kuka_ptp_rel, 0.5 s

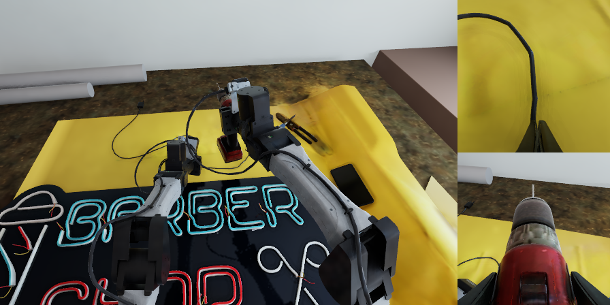R joints 20 134 132 -17 7 2, 644 -12 281, 92 21 -32, 23 -97 1, 51. L joints -7 156 126 -5 9 5, 691 125 16, 78 -24 -57, -29 -96 1, 2. Camera 115 49 706, 65 -7 -76, -10 -99 0

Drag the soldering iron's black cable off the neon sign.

R: PTP_REL {A1 0.02, A2 -0.10, A3 -0.21, A4 0.22, A5 -0.23, A6 -0.30}
R: GRIP(9.9)
L: PTP_REL {A1 0.11, A2 0.91, A3 0.72, A4 0.34, A5 0.19, A6 -0.13}
L: GRIP(0.0)
